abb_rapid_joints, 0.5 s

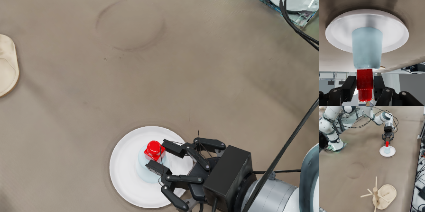R joints 30 51 4 -81 -61 93 -43, 652 138 111, 21 -87 -45, 97 23 1, 30. Camera 760 255 636, -30 -34 -89, -74 67 -1
MoveAbsJ [29.6,50.6,4.2,-80.8,-60.6,92.6,-43.2], vmax, fine, tool0;
g_MoveTo 30.0;

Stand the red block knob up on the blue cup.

MoveAbsJ [30.0,51.1,3.7,-79.5,-61.4,91.0,-42.1], vmax, fine, tool0;
g_MoveTo 0.4;
